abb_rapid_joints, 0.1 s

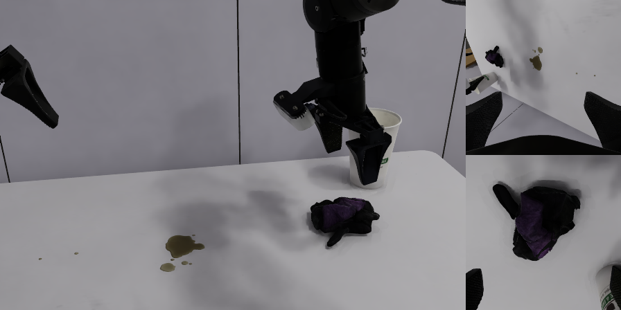R joints 9 118 -94 -11 69 -81, 413 -273 104, 1 -17 -99, 100 7 0, 99. L joints -3 99 -72 -44 63 24, 360 156 196, 12 -61 -78, 14 79 -60, 100. Camera -265 51 457, 88 -20 -43, -22 -97 0
T_ROB_R: MoveAbsJ [9.5,118.0,-94.1,-10.8,68.9,-81.3], vmax, fine, tool0;
T_ROB_R: g_MoveTo 99.0;
T_ROB_L: MoveAbsJ [-3.1,99.1,-71.7,-43.9,62.5,24.1], vmax, fine, tool0;
T_ROB_L: g_MoveTo 99.8;

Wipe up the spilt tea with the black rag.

T_ROB_R: MoveAbsJ [7.3,117.0,-93.5,-4.0,69.1,-82.7], vmax, fine, tool0;
T_ROB_R: g_MoveTo 99.6;
